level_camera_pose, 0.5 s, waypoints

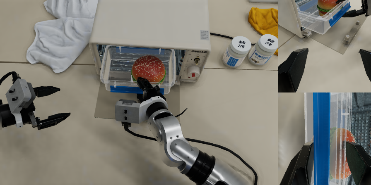R 2 575 307, -36 43 83, 3 -89 46, 38. L -189 539 245, 82 37 43, 47 -2 -88, 70. Camera 654, 0 89 45, 100 0 0
R500644327464543583503411546038 L453635311582537543547498412070

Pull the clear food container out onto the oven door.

R500642310465543583504412547034
